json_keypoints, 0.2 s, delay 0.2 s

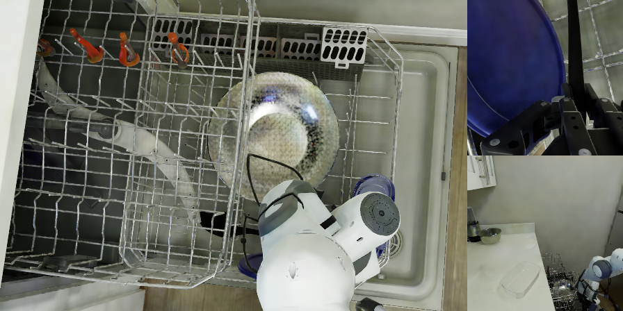R 414 1 -598, -19 30 -93, 90 -34 -29, 18. Camera 443 -8 697, 13 13 -98, 1 -99 -13
{"arm": {"points": [437.1, -35.4, -486.1, 397.3, 7.5, -592.6, 431.6, -5.4, -603.7]}}

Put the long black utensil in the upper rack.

{"arm": {"points": [440.5, -29.6, -447.8, 409.4, 11.4, -556.6, 427.4, 4.6, -562.5]}}
